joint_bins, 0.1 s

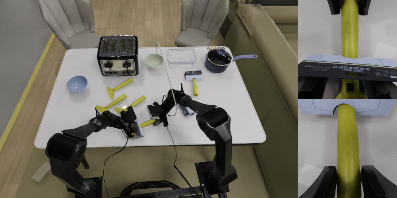R joints 20 121 -80 36 57 -104, 322 -31 33, -18 46 -87, 95 32 -3, 27. L joints -25 100 -47 -60 32 101, 293 75 50, 17 -55 -81, -96 -30 0, 39. Camera -86 27 906, 54 -4 -84, -6 -100 0

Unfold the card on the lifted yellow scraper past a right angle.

128 128 128 127 126 128 0 124 130 124 128 126 124 124
